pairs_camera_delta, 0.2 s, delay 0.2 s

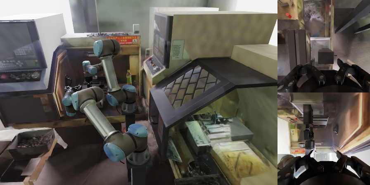R -618 -70 1649, -14 -46 88, -99 6 -12, 88. L -529 -26 1874, 0 88 47, 12 47 -87, 87. Camera 1223, 0 -88 -47

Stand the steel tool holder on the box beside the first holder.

R: position x=+0 y=+0 z=+0 | L: position x=+1 y=+18 z=+8 rotation rx=+0.0 ry=+0.5 rz=+0.3 grip=+1
